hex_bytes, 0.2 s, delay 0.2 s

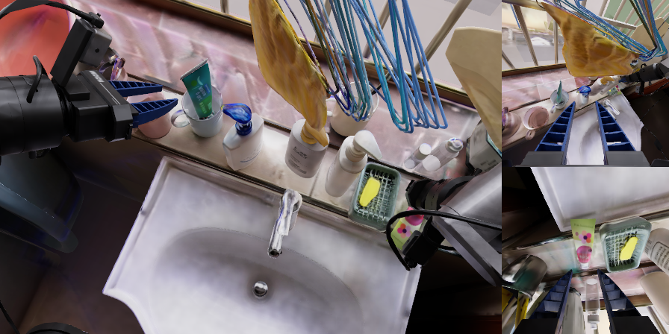R 338 783 200, 15 96 23, -84 -1 55, 48. L -130 543 298, 74 53 41, 63 -33 -71, 39. Camera 859, 0 94 33, 100 0 0

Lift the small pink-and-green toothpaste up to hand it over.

80080080080080080087E7D38147BC80E80D7E49C3
